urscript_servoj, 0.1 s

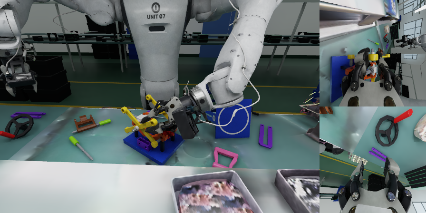R joints -86 24 70 -105 0 -23 64, 288 -516 148, -5 -10 -99, 60 -80 4, 59. L joints 165 73 -123 -75 -74 -41 -8, 492 -20 139, 21 -90 -38, -33 -43 84, 15. Camera 844 18 394, -87 0 -49, 0 100 0
servoj([-1.4925, 0.4106, 1.2217, -1.8360, 0.0021, -0.3944, 1.1226]) # right
rq_move(130) # right
servoj([2.8850, 1.2786, -2.1417, -1.3103, -1.2989, -0.7128, -0.1413]) # left
rq_move(224) # left

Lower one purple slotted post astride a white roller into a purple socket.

servoj([-1.4021, 0.4415, 1.0665, -1.8363, -0.1591, -0.5316, 0.9749]) # right
servoj([2.8840, 1.2810, -2.1386, -1.3103, -1.3024, -0.7155, -0.1409]) # left
rq_move(255) # left
